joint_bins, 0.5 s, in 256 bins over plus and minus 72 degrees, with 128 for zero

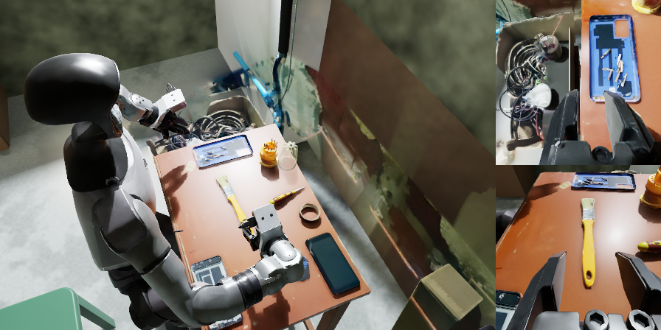R joints -33 -46 27 22 27 -6 79, 250 -88 87, -9 89 -45, 100 9 -2, 44. L joints 14 30 48 -58 -70 92 15, 182 243 96, 69 2 -72, -4 -100 -6, 22. Camera 71 -520 913, 22 57 -79, 93 -36 0

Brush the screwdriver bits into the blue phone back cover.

127 126 132 129 131 126 126 139 129 129 128 129 123 127 133 71
